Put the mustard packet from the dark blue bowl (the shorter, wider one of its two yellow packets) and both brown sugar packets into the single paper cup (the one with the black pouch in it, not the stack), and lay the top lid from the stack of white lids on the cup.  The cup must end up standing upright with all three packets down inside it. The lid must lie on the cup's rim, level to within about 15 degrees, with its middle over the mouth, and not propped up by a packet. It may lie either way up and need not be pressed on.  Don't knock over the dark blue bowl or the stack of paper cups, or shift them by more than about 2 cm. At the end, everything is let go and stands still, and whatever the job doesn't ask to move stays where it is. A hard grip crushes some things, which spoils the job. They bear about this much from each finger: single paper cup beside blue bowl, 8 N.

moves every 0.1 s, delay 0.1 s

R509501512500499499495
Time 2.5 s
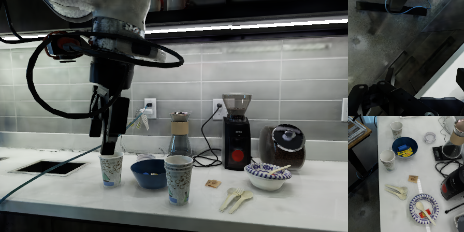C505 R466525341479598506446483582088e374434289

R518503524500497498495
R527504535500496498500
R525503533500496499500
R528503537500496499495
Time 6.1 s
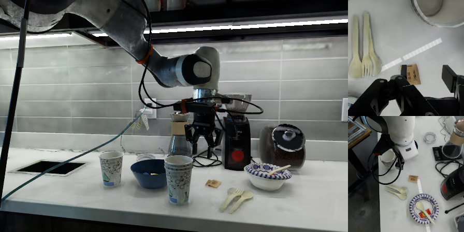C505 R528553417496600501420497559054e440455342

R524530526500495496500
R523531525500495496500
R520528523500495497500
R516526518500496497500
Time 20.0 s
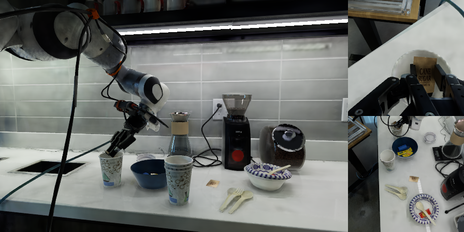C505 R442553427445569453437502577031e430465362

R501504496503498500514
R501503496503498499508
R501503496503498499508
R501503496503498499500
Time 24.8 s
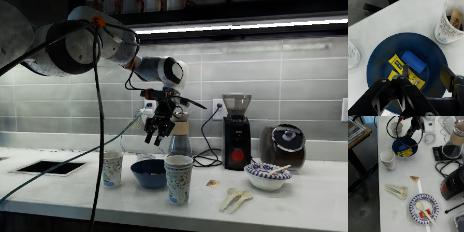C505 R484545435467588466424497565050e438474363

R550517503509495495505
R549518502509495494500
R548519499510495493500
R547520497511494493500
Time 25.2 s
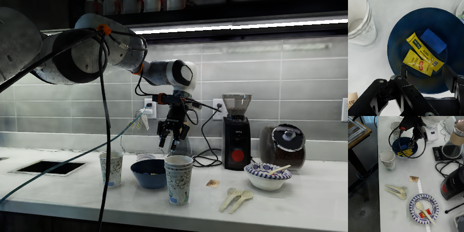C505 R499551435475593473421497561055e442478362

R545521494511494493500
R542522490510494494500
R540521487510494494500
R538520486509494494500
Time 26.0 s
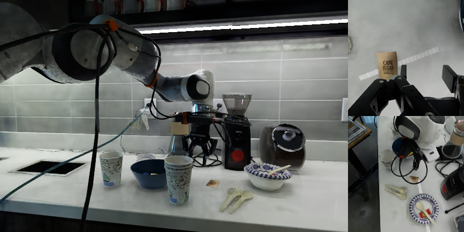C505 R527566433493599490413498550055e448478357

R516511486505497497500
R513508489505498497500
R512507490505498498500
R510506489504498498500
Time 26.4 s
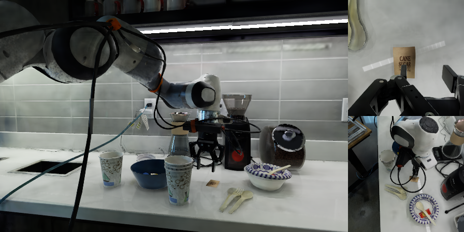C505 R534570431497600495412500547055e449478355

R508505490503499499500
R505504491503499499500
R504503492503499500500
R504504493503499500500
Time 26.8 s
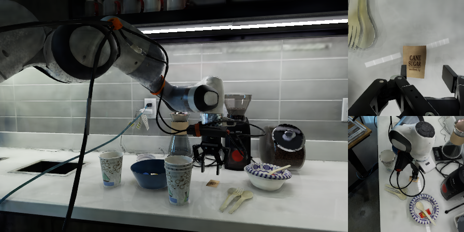C505 R537572430499600497411500545055e450478354

R504504493503500500500
R504504494503500500500
R502504495
R500503496
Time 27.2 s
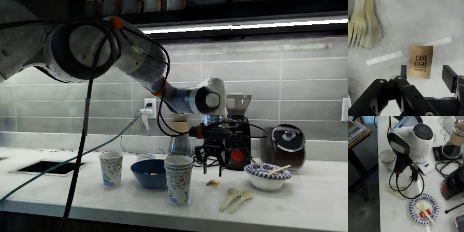C505 R539573429500600498410501545055e451478353

R498502497
R498502497
R498502497
R497501497
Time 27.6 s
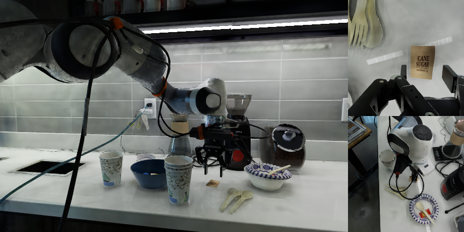C505 R540574428500600498410501545055e451478353

R496499498
R496497499
R496495500
R497496500
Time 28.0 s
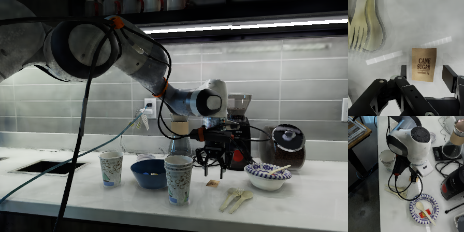C505 R539574428500600499411500545055e451477352

R498497500
hold
hold
hold
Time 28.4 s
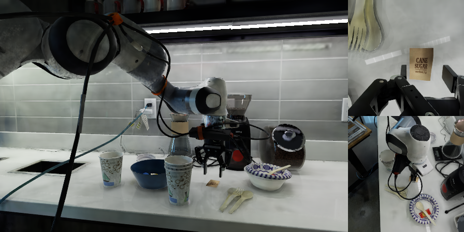C505 R538573428499600500411499545055e451476352

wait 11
R501508501
R502513501
R502517501500499499500
R502517501
R502515500
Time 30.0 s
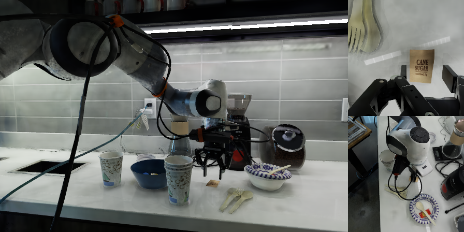C505 R539576428499600500410499545055e451477352

R501513500
R501511499
R501511499
R501512499
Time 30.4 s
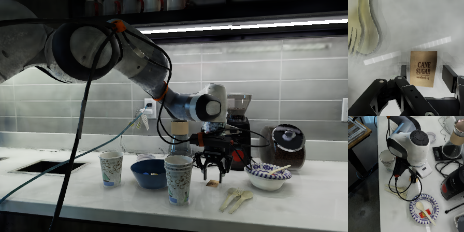C505 R539579428499600500410499544055e452478353

R501510499
R501508499
R501505499
R501504499
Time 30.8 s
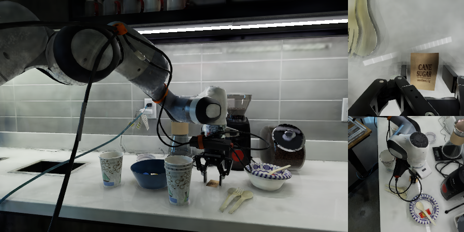C505 R539581428499600500410499544055e452479353

R501503499
R500502499500500500460
R500501499500500500460
R499502499500500500460
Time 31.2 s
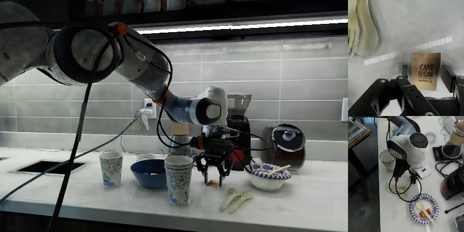C505 R540581428500600500410500544042e452479353

R496503500500500501460
R495504501500500501461
R495504501500500501461
R495504501500500501461
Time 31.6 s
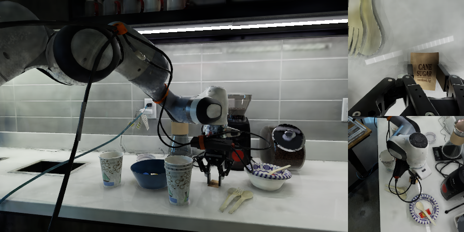C505 R540581428500600500410500544039e452479353

R495504501
R495504501
R495504501
R495504501
R495504501
R495504501
R495504501
R495504501
R495504501
R495504501
R495504501
R495504501
R495488501
R494472501
R481455500496502503490
R468440499493504506490
R453433499489506509490
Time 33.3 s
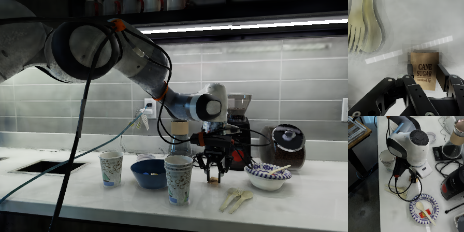C505 R538574428499600499410499544039e450476353

R445432499487508510490
R439439498486509509490
R436447497486510509490
R440460495488509507490
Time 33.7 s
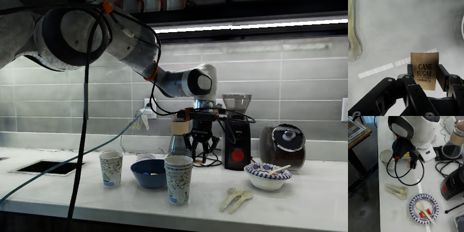C505 R520556429488599488413496550039e445470354

R445470494490508506490
R448476493491508505490
R461483491493506504490
R459484490492507505490
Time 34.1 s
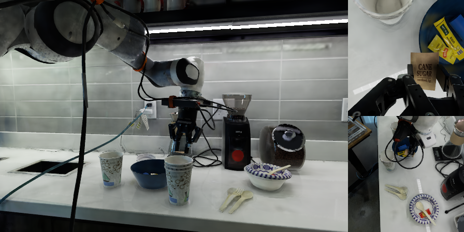C505 R506550430483597481416496554039e440466355

R455483490490509507490
R448482491488510508490
R445482493487510508490
R445483496487509508490
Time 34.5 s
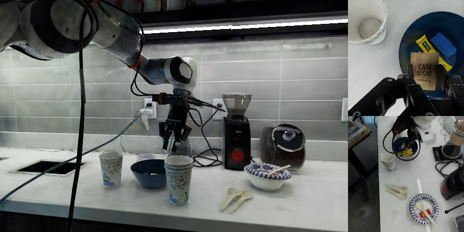C505 R494548429474593473420495559039e438465356

R446483497487509508490
R461484497490508506490
R462486498491508505490
R460487498490508506490
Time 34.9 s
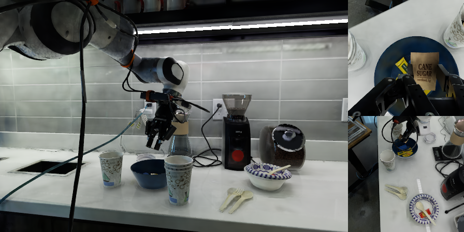C505 R480546429466588466423495564039e435464358

R453487497489508507490
R463489498491507505490
R462491498491507504490
R458492497490507505490
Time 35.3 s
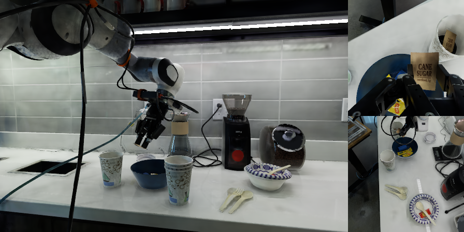C505 R469545429459583462427495568039e433464359

R454492496489507506490
R461492496490506505490
R466491496491506504490
R470491495492505503490
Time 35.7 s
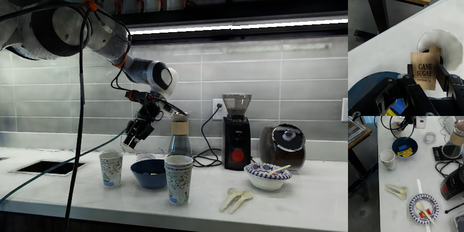C505 R457545430453578458430496572039e432464360

R473491495492505503490
R475491495493505502490
R478491495494504502490
R481490495494504502490
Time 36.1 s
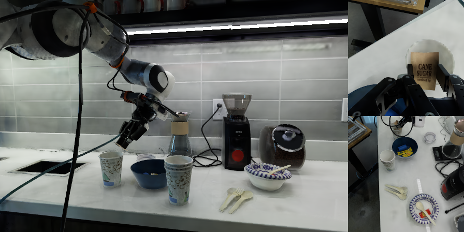C505 R451545430450575457432497574039e431464361

R483489494494503501490
R484489494495503501490
R484489495495503501490
R484489495495503501490
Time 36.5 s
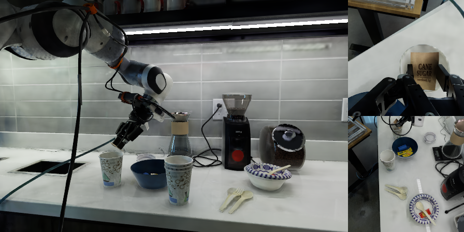C505 R448545430448573456433497574039e430464361

R487488494495503501490
R490488494496503500490
R492488494496503500490
R493488494496502500490
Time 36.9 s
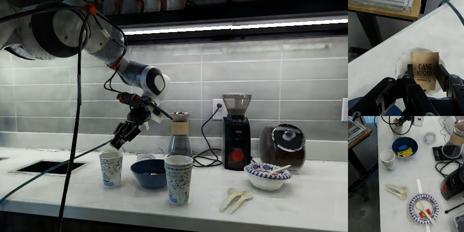C505 R446545430447572455434498575039e430464361

R494488494496502500490
R494488494497502500490
R495489496498502499490
R497492497
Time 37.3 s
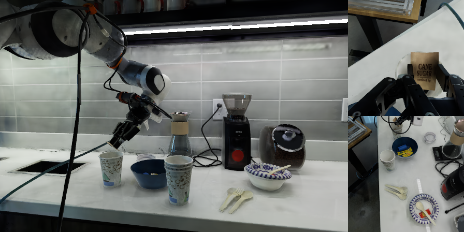C505 R445544429446571454435499576039e430464361

R498495498
R499499498
hold
R501503500
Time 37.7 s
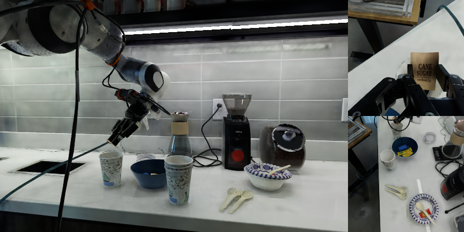C505 R444542428446571454435500576039e429462360

R501502501
R502501502
R502501502
R502501502
R501501502
R501501502
R501501502
R501501502
R501501502
R501501502
R501501502
R501501502
R501501502
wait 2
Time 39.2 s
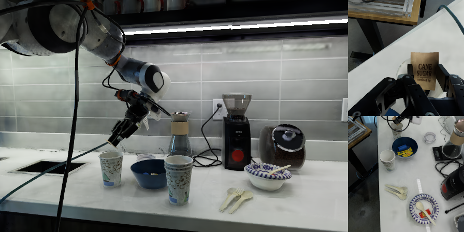C505 R444542428446571455436500577039e429462360

R497509497
R494515495499499501490
R492517493
R493519493
R496519494
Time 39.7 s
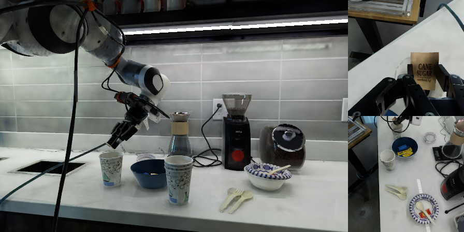C505 R443546428446571454436500577039e429463360

R498517495
R498515495
R499513495
R499510495
